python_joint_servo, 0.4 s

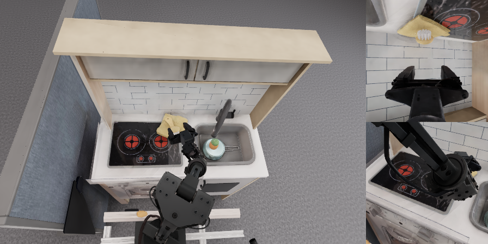R joints -29 9 47 -70 -51 34, 334 -51 108, 86 35 -38, -38 93 0, 55. Camera 1 0 764, 48 -9 -87, -2 -100 9
arm.servo_j([-0.510, 0.150, 0.828, -1.216, -0.895, 0.591])
arm.gripper.move(0.055)

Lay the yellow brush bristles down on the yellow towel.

arm.servo_j([-0.512, 0.141, 0.828, -1.216, -0.895, 0.592])
arm.gripper.move(0.056)
